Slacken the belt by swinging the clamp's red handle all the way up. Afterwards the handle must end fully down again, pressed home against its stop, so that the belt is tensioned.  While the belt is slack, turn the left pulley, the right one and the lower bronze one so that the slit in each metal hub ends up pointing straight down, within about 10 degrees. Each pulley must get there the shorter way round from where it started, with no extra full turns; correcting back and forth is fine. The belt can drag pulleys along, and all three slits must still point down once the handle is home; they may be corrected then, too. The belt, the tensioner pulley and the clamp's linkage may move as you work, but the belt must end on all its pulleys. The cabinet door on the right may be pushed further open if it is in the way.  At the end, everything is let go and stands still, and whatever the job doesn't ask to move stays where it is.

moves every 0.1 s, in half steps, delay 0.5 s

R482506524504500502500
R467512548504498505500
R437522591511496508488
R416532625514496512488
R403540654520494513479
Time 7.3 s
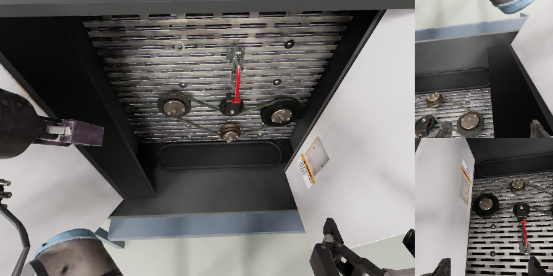C555 R549573268517549585402505517088 L444575304505588548400500509088

R396546671524494515479
R403548675528492515476
R411548672531492514481
R422542665532492513477
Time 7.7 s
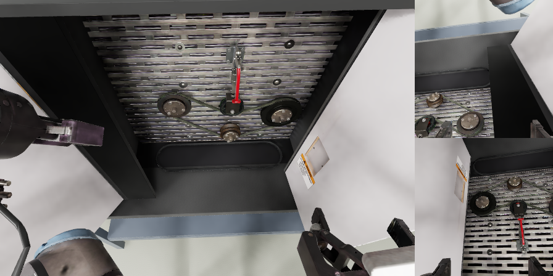C555 R545574273516547587401502517088 L444575304505588548400500509088

R432536659534492512480
R444528654535492510476
R453522650536492508481
R460520649538492505476
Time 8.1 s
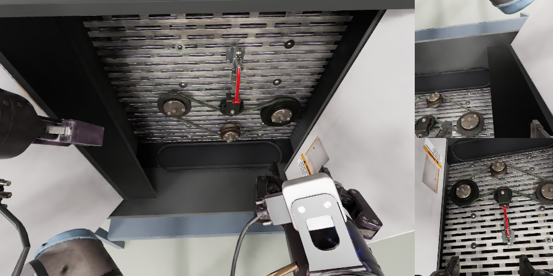C555 R532579293511540591401495514068 L444575304505588548400500509088

R467520648539492503481
R472526651541494500477
R479532652542494498481
R485546653543494496477
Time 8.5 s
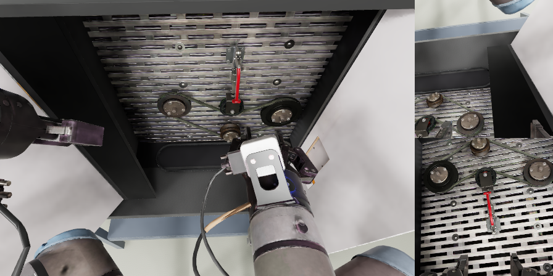C555 R523583313506527596401488509049 L444575304505588548400500509088

R489562654544494494481
R498590651545496493479
R504612648546496491483
R513644632544498490487
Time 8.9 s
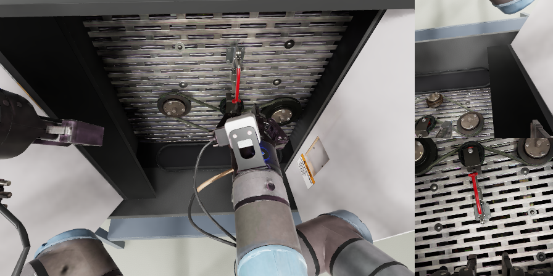C555 R519585332502511599401485504029 L444575304505588548400500509088

R518668617543498487492
R524692590542500486500
R528706570540500485500
R530712541535502485500
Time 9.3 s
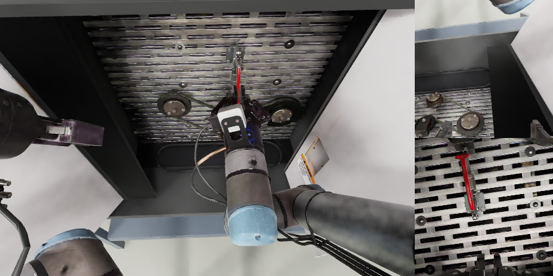C555 R517592351500493600401486499010 L444575304505588548400500509088

R530712521533502486500
R525682504526502489500
R521650495521502491500
R515602492515502494500
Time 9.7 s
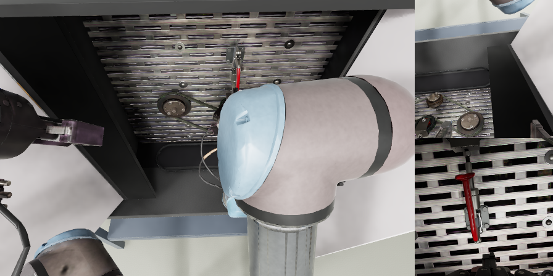C555 R518610367498475597400491496000 L444575304505588548400500509088

R510562494509500496500
R505534496
R504518497
R501508498
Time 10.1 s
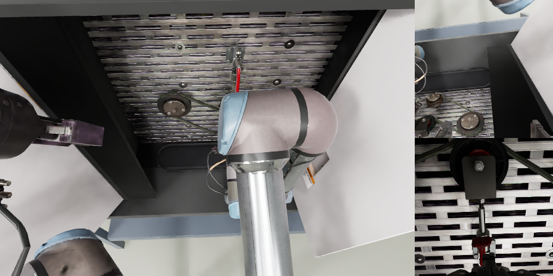C555 R522635371497462592400498496000 L444575304505588548400500509088

R500504500
hold
hold
hold
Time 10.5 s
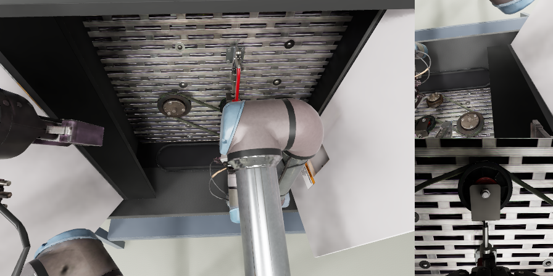C555 R523644370496458591400500496000 L444575304505588548400500509088

hold
hold
R501488523
R501478548
